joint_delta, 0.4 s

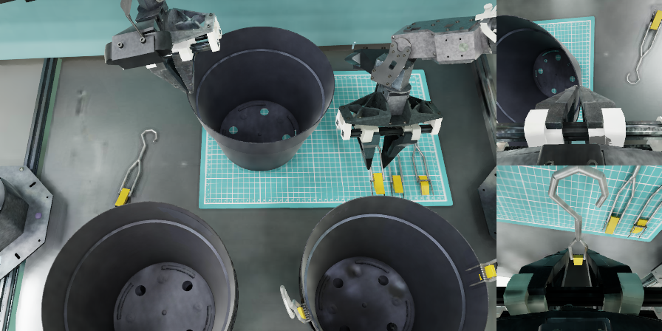R joints -29 0 33 23 66 43, 71 -185 92, -38 6 -92, 9 -99 -10, 23. L joints 36 4 10 -21 75 132, 167 120 179, -28 -23 -93, -1 97 -24, 1. Camera -275 16 767, 45 1 -89, -1 -100 -2

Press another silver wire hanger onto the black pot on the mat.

R650388459330472702477 L498503499504504501499
